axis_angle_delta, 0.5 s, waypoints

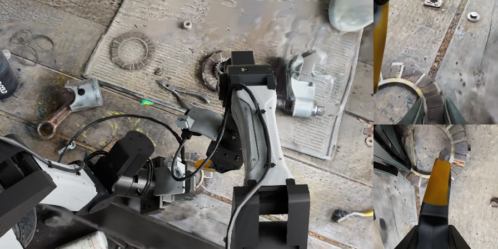R 328 -53 79, -27 7 -96, 96 -1 -27, 25. L 264 -6 16, 31 -73 -61, -92 -38 -1, 19. Camera 20 -105 1051, 34 14 -93, 38 -93 0

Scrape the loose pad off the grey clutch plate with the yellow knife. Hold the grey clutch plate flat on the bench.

right position: 0.5 0.2 0.9; rotation: 0.49 -0.85 -0.20 2.4; gripper: 0.8
left position: 0.0 0.0 0.0; rotation: 0.30 -0.93 -0.21 0.1; gripper: 0.5
